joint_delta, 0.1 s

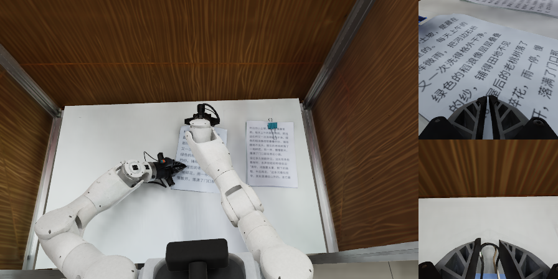R joints -43 -101 65 -37 32 33 -33, 663 -24 32, 70 -4 -71, -6 -100 1, 19. L joints 38 -40 -1 -82 -47 2 -27, 438 72 10, 27 -75 -61, -94 -34 1, 3. Camera 34 -26 1227, 40 -2 -92, -5 -100 -1

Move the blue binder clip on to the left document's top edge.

R461509501439501519481488 L500500501500501505502499
